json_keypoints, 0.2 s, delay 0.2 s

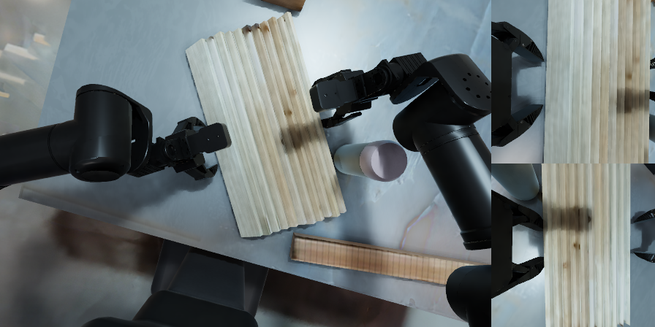R 512 -140 22, -17 28 -95, 86 51 0, 62. L 345 92 1, 19 -29 -94, -84 -54 0, 94. Camera 349 9 688, -3 -2 -100, 27 -96 2
{"right": {"points": [531.9, -173.5, 135.6, 476.7, -161.4, 22.0, 547.3, -119.2, 22.0]}, "left": {"points": [323.0, 127.4, 113.1, 297.3, 61.6, 0.5, 393.6, 123.3, 0.6]}}

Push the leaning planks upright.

{"right": {"points": [491.8, -109.0, 138.0, 440.8, -105.4, 22.2, 509.5, -62.2, 21.6]}, "left": {"points": [323.5, 128.0, 111.1, 297.8, 62.6, -1.7, 394.1, 124.4, -1.5]}}
